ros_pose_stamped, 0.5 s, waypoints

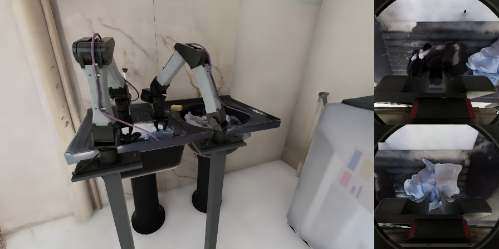R 253 -10 -22, 15 0 -99, 0 -100 0, 29. L 242 173 -20, 15 2 -99, 0 -100 -2, 29. Camera -583 138 384, 86 -31 -40, -34 -94 0
right_pose: {position: {x: 0.2525, y: -0.0099, z: -0.0223}, orientation: {x: -0.997, y: -0.002, z: -0.077, w: 0.002}}
right_gripper: {position: 0.0294}
left_pose: {position: {x: 0.2416, y: 0.1725, z: -0.0204}, orientation: {x: -0.997, y: 0.001, z: -0.078, w: 0.012}}
left_gripper: {position: 0.0291}

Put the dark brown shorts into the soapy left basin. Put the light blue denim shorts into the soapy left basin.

right_pose: {position: {x: 0.2575, y: -0.0116, z: 0.0440}, orientation: {x: -0.997, y: 0.002, z: -0.075, w: -0.001}}
right_gripper: {position: 0.0001}
left_pose: {position: {x: 0.2457, y: 0.1709, z: 0.0478}, orientation: {x: -0.997, y: -0.004, z: -0.077, w: 0.004}}
left_gripper: {position: 0.0000}
